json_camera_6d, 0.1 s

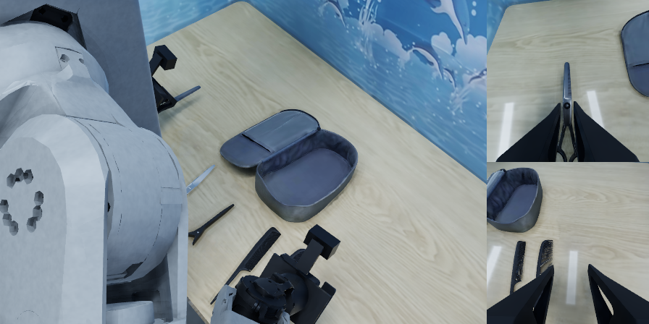R 107 188 945, 46 1 89, 75 54 -39, 49. L -151 -125 1223, 54 4 84, 60 68 -42, 18. Camera 948, 0 -61 -79
{"right": {"position": [0.107, 0.188, 0.945], "rotation": [0.480, -0.844, -0.238, 0.750, 0.536, -0.389], "gripper": 0.049}, "left": {"position": [-0.151, -0.125, 1.223], "rotation": [0.589, -0.734, -0.338, 0.603, 0.678, -0.421], "gripper": 0.018}}

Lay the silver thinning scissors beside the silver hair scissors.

{"right": {"position": [0.107, 0.188, 0.945], "rotation": [0.480, -0.844, -0.238, 0.750, 0.536, -0.389], "gripper": 0.050}, "left": {"position": [-0.154, -0.091, 1.203], "rotation": [0.576, -0.752, -0.321, 0.629, 0.658, -0.414], "gripper": 0.003}}
